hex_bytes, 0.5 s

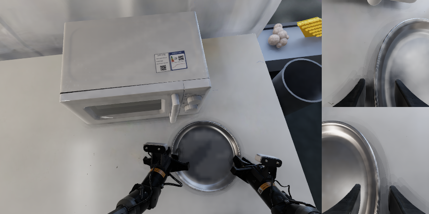R 284 761 72, -23 69 68, 90 43 -13, 30. L 42 762 104, 40 65 64, 90 -40 -16, 31. Camera 785, 0 94 34, 100 0 0

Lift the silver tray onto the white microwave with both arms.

800801807800800800AFF807804801800800800AFF
